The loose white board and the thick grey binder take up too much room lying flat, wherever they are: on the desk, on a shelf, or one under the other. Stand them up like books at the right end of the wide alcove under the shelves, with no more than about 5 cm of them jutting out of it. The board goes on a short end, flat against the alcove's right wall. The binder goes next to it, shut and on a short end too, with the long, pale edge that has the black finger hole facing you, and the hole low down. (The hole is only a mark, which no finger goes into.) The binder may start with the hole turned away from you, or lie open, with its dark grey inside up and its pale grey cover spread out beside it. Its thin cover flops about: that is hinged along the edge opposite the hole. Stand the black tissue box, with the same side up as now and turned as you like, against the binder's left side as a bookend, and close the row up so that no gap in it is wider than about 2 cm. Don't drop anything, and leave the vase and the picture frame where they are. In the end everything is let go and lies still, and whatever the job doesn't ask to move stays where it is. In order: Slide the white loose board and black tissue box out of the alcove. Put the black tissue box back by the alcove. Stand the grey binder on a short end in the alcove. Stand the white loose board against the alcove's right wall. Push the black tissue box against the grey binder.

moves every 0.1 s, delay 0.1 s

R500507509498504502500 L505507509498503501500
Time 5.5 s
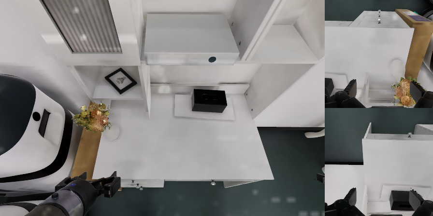C559 R636635269498589546400498499088 L456632270501587548400501500087

R501515519497507504500 L511514518496507503500
R501529537494514506488 L521526536493513505490
R501538547492517508488 L527532546491517507490
R499546556490521508481 L532540555490520507483
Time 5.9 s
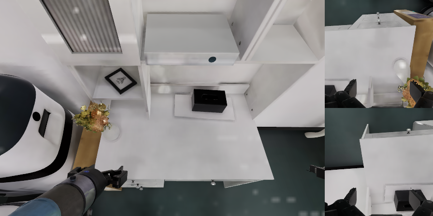C559 R636644280498591541401492514076 L462641280502591541401496513078

R500547557490522508492 L533541556490520507492
R499545560490523506485 L533542557490520507486
R500545560491524506492 L533542557491521507493
R499545560491523505484 L533543556491521507486
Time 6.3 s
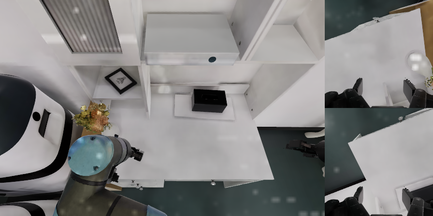C559 R636659298499595530409487539064 L473654298502595530407491536066

R499546559492524505491 L533544556492521507493
R497546560492523504485 L533544556492521507486
R497546559493524504493 L532544556492521506493
R497547560493523503494 L531544556492521506489
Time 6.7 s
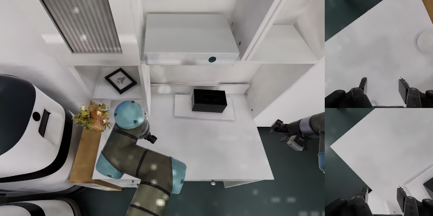C559 R635678322501598519428488569045 L486672320500598518423489563049

R498548559493524503500 L531545556493521505500
R497548559494523502500 L531546556493521505500
R497548558494524503500 L531546556493522505500
R496549557495524502500 L530546555494522504500
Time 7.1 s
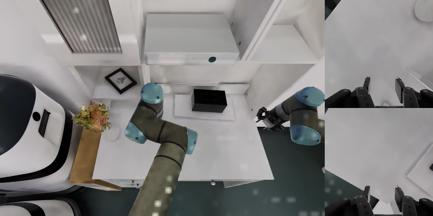C559 R635696343502599510452492588045 L497688341498600509443491582044

R496549558495524502500 L529547556495522504500
R496550557495524502500 L527548556495522502500
R496550558495524502500 L527548557495522502500
R496549554496524502500 L524549556495522500500
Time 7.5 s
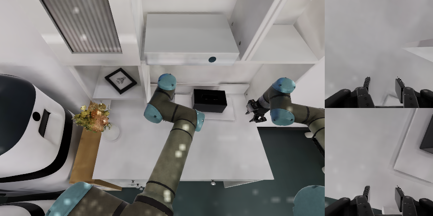C559 R634714364501600503482497598045 L507705361496600504469495595044

R495546552497522501500 L522549557496522499500
R497536539498517501500 L520548555497522498500
R497527530499512501500 L518547553497522498500
R499513513500506501500 L514537540498517498500
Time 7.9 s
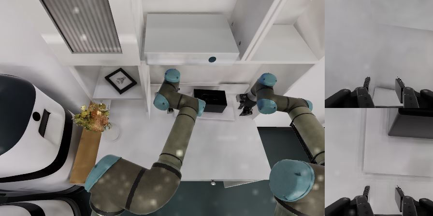C559 R632728379500600500505500600045 L515722381498600501496499600044

R499505507 L510529529499513498500
L504514513500506499500
L501507506
hold
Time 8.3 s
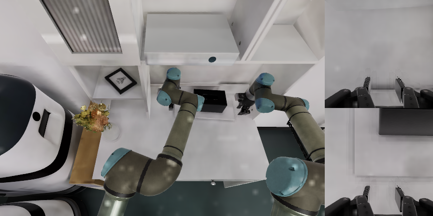C559 R632729381500600500507500600045 L518729389500600500507500600044

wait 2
R498509501 L501510500
R497519501 L503519500
R494524501 L507523500
R491524499 L510521499
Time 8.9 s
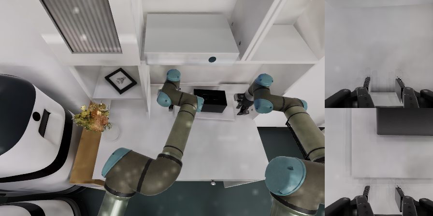C559 R632733381500600501507499600045 L519734389500600500507500600044

R488515499 L512513499
R487509499 L513506499
R491505498 L509502499
R496504498 L505501499
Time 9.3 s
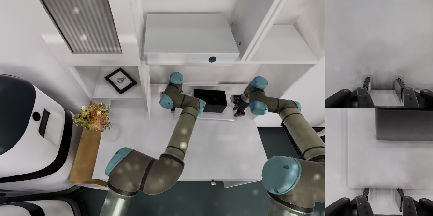C559 R628736382500600501507499600045 L522737389500600500507500600045

R496504498 L504501499
R496504498 L504500500
R496504498 L504500499
R496504498 L504500499
R496504498 L504500499
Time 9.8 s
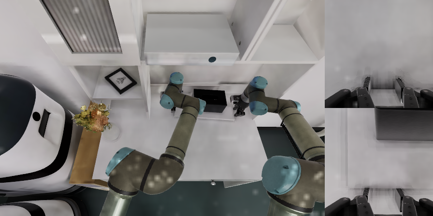C559 R628736382500600501507499600045 L522738388499600500507500600045

R496504498 L504499500
R496504498 L504499500
R494504490499498500500 L502499488500499499500
R491504481 L500499475500498499500
R488503468499496500500 L496498456500496499500
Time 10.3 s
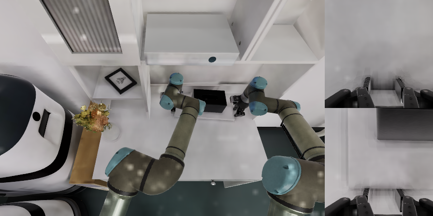C559 R628737379500600500506500600045 L521738385499600499506501600045

R486500462500495500500 L495497447501495499500
R484500456500494501500 L493497438501495500500
R484500455500494501500 L493497437501495500500
R483500456500494501500 L492497435500495500500
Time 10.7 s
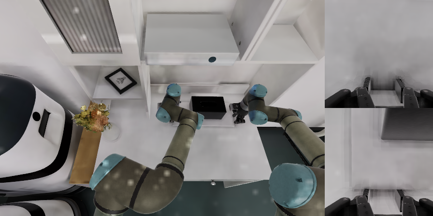C559 R624737367501600500501500600045 L517738367499600500500500600045

R481500457500493500500 L491497435500494499500
R479500459500492500500 L490497434500493499500
R477500461499491500500 L489497434501492499500
R475501464499490501500 L487497433501491499500
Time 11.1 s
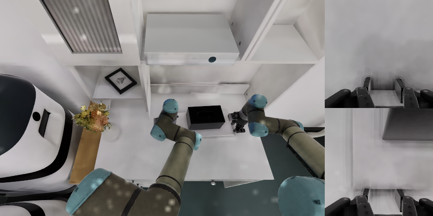C559 R619737352501600500492500600045 L512738343499600499491501600045

R473501465499490501500 L486497433501491499500
R470501466500490501500 L485498433500490499500
R469500468500489500500 L485498434500490499500
R468500469500489500500 L485498434501489499500
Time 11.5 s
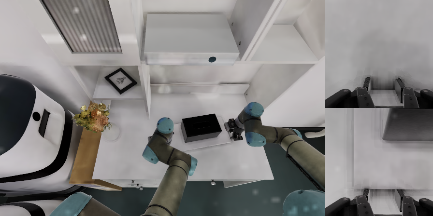C559 R609737339501600500479500598045 L504738315499600499477501597045

R468501468500489501500 L486497434501490499500
R467501467500489501500 L486498435501490499500
R466501467499489501500 L486498435500490499500
R465501468499489500500 L487498435501489499500
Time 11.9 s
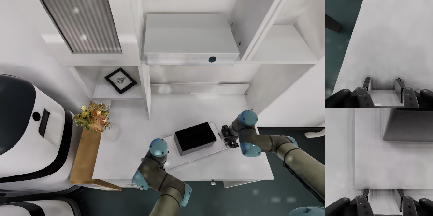C559 R598737329500600501465500594045 L498738290499600499465500594045

R465501467499489500500 L487497436501489499500
R464501467500488500500 L488498436501489499500
R464501467500488501500 L488498437500490499500
R465502468499489501500 L490498440501490499500
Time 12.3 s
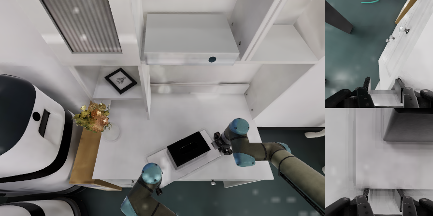C559 R587736319501600501454500589045 L493738269499600499454500589045

R467502468499490501500 L490498444501491499500
R474501475499492500500 L493498457501492500500
R479501479500494500500 L495498468500494500500
R488501488499497500500 L499499485500497500500
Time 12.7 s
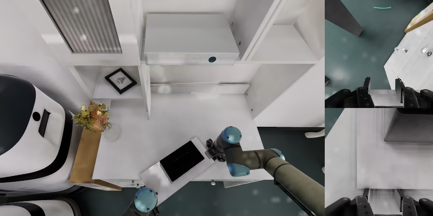C559 R576736310500600501444500583045 L488737249499600500443500582045

R494502492 L501499494
R498502496 L503499501
R498501497 L503498502
R498501497 L503498502
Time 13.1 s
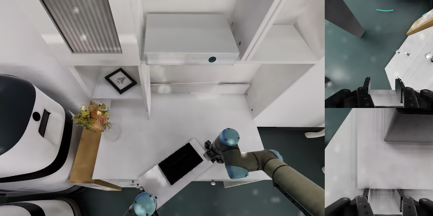C559 R575737309500600500443500582045 L488738247499600499442500582045

R498501497 L503498502
R498501497 L503498502
R498501497 L503498502
R502494502 L498493498
R507487506 L492488494500500500500
R505473508502500503500 L494475498503500500500
R501464507503500505500 L498467504505501501500
R483459504507498515500 L514459526517502500500
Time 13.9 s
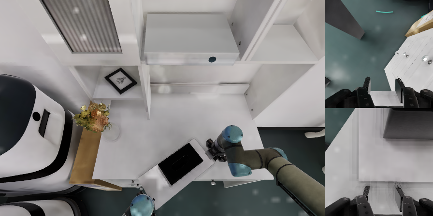C559 R576729311497600502443497582045 L486730246499600502443497582045

R471461501509497523500 L523460541525504501500
R464464501512496528500 L530463550531504500500
R465468499511497527500 L528466548530504501500
R473477499509497521500 L522474536524503500500
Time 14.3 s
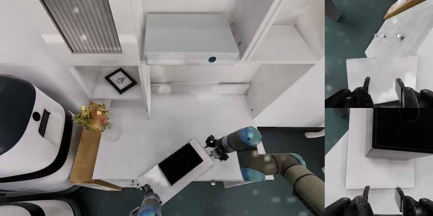C559 R565715312467593513445469577045 L495716262499594535446470579045

R480483499506498516500 L516480526517502501500
R492493498503499507500 L508491512508501500500
R497498498501500503500 L504496505503500500500
R501501498
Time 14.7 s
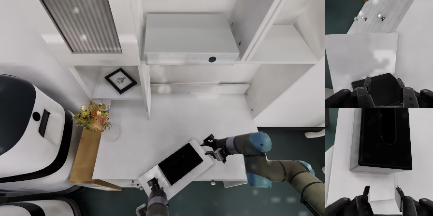C559 R560711312454587518449458575045 L499711269499587549448458574045

R500501498
R500501498
R500501498
hold
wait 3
